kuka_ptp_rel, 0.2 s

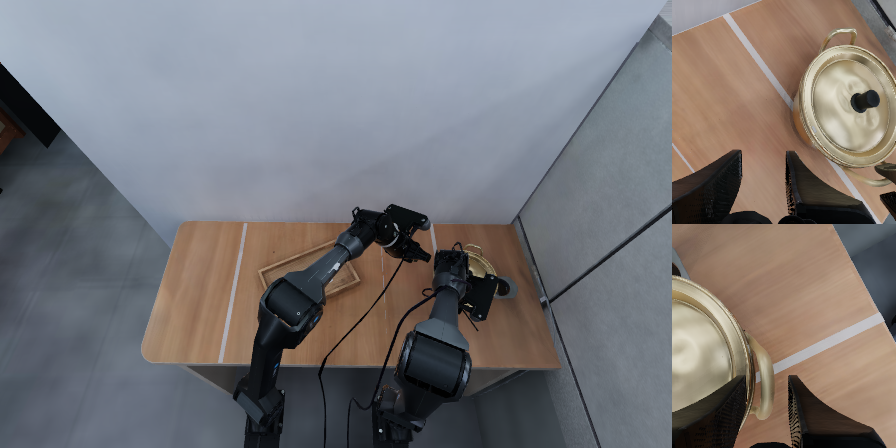R joints -21 88 -56 -18 59 106, 243 -306 101, -1 -29 -96, -90 43 -12, 30. L joints -38 114 -96 -24 53 8, 362 -193 142, 16 -51 -85, -58 -74 34, 32. Camera -101 -31 955, 56 4 -83, 5 -100 -1

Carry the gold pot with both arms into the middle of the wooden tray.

R: PTP_REL {A1 -0.03, A2 -0.12, A3 0.18, A4 -0.09, A5 -0.18, A6 -0.04}
R: GRIP(21.1)
L: GRIP(31.7)
